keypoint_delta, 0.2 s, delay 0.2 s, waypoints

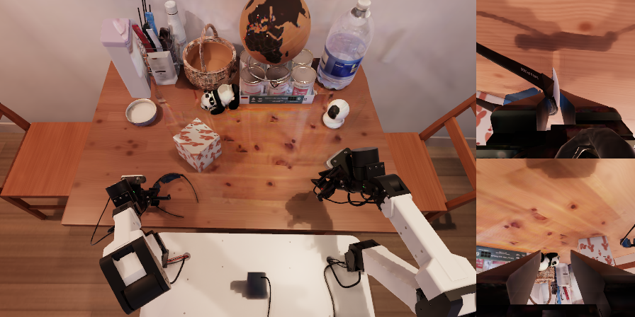R 235 779 355, -48 76 44, -75 -10 -65, 35. L -301 913 365, 9 77 64, -99 10 2, 9. Camera 942, -1 88 48, 100 1 0

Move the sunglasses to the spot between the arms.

R511501498499500497505501503 L500497498475502503528497501
